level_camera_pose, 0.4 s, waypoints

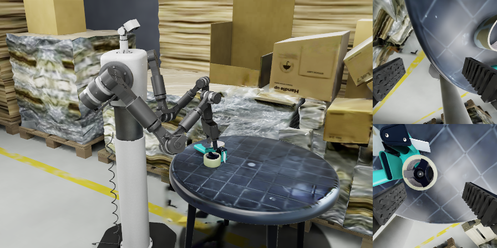R 142 732 1679, 16 99 5, 31 0 -95, 79. L 120 746 2062, 0 100 0, 19 0 -98, 80. Camera 877, 0 34 94, 100 0 0
R536683670516599505531500405079 L530686766500600500519500402080

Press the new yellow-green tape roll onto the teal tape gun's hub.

done
